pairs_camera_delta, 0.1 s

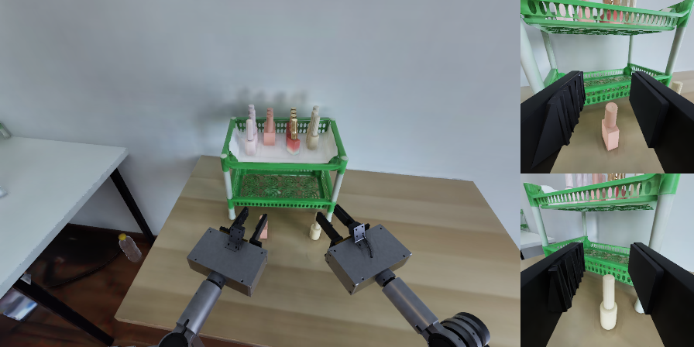R 167 101 592, -43 -59 69, 90 -30 31, 41. L -16 107 597, 41 -59 69, 91 28 -31, 41. Base. Head 0 42. Camera 613, -1 -74 -67

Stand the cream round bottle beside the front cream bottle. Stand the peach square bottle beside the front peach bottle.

R: position x=+1 y=+3 z=+2 rotation rx=+0.0 ry=-0.1 rz=+0.1 grip=+1 | L: position x=+1 y=+2 z=+1 rotation rx=-0.1 ry=+0.0 rz=+0.0 grip=+1 | base forward=+0 left=+0 turn_left=+0.0
